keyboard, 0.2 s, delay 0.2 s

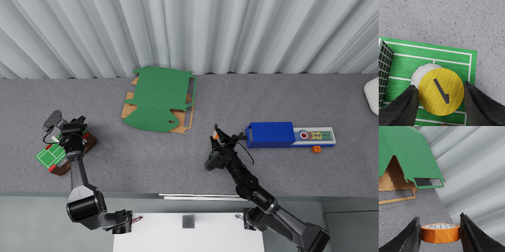R 106 813 295, -37 28 89, 45 -78 43, 36. L -504 908 350, -46 84 30, 51 -4 86, 43. Camera 1056, 0 92 38, 100 0 0

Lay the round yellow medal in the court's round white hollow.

R> w1 x7 L> x7
